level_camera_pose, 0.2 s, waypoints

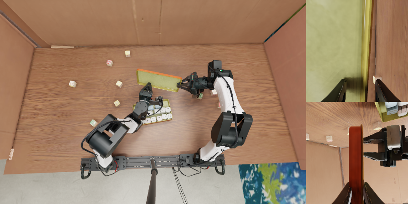R 139 740 322, -88 46 13, -21 -13 -97, 13. L -22 804 341, 22 12 97, -3 99 -11, 28. Camera 932, 0 96 29, 100 0 0
R535685331412546513479487403013 L495701335522512597497599489028

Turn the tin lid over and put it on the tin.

R535685331412546513479487403000 L491701329520513597496599488060
